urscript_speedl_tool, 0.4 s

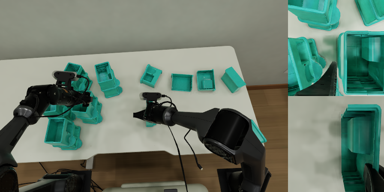R 9 781 246, 0 97 25, 100 0 -2, 2. L -294 657 283, 4 94 34, 99 -1 -10, 87. Camera 852, -4 91 40, 100 4 0

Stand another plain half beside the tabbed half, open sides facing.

speedl(in_tool([0.007, 0.006, -0.036, -0.01, 0.01, -0.02]), a=5) # right
rq_move(178) # right
speedl(in_tool([0.000, 0.000, 0.000, 0.00, 0.00, 0.00]), a=5) # left
rq_move(29) # left
